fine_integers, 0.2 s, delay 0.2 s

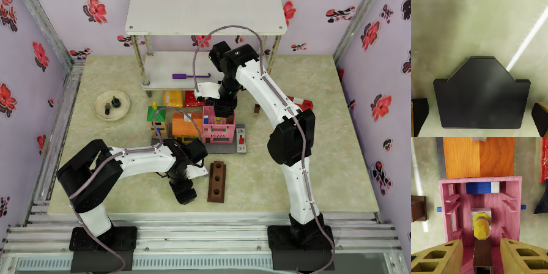R 377 -59 172, 0 21 -98, 100 -3 0, 30. L 172 75 15, 1 -1 -100, -89 -45 0, 89. Camera -166 -4 952, 49 -1 -87, -1 -100 0
37717,-5864,17151,-21375,-20836,-2262,2996,17203,7498,1520,26720,-16445,155,8937

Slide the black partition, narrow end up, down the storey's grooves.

37884,-5849,17175,-21348,-20803,-2350,3020,16993,7777,1229,26754,-16463,0,8552
